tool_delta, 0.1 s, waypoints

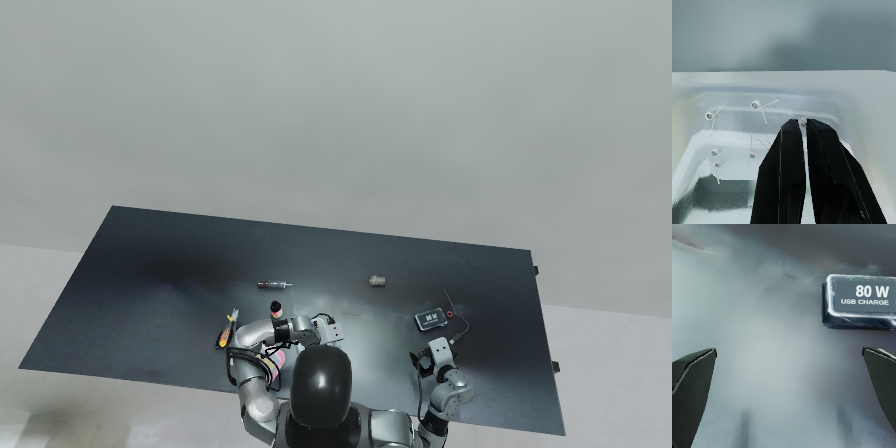R 288 1109 318, -28 62 74, 94 2 34, 82. L -22 1192 348, 21 98 7, 29 0 -96, 4. Camera 1217, 2 82 57, 100 -2 0

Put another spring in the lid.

R500500500500500500500 L513501455500502499497
